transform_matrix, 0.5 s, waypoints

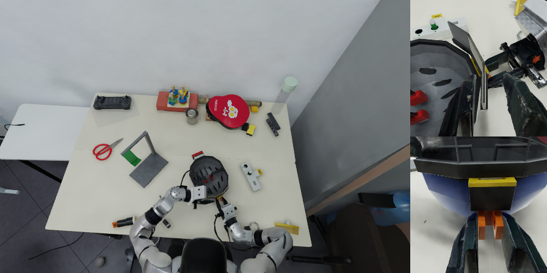R 294 -47 54, 85 49 -16, 50 -86 1, 19. L 278 -10 124, 10 -88 -46, -99 -10 -3, 27. Camera 46 19 1061, 49 2 -87, 7 -100 2
right matrix: 0.133 0.502 0.854 0.294 0.087 -0.865 0.495 -0.047 0.987 0.009 -0.159 0.054; gripper: 0.019
left matrix: 0.015 -0.995 0.099 0.278 -0.461 -0.095 -0.882 -0.010 0.887 -0.033 -0.460 0.124; gripper: 0.027

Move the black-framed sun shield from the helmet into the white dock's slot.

right matrix: 0.132 0.501 0.856 0.294 0.088 -0.866 0.493 -0.047 0.987 0.010 -0.158 0.054; gripper: 0.006
left matrix: 0.016 -0.995 0.100 0.279 -0.470 -0.095 -0.878 -0.017 0.883 -0.033 -0.469 0.118; gripper: 0.000
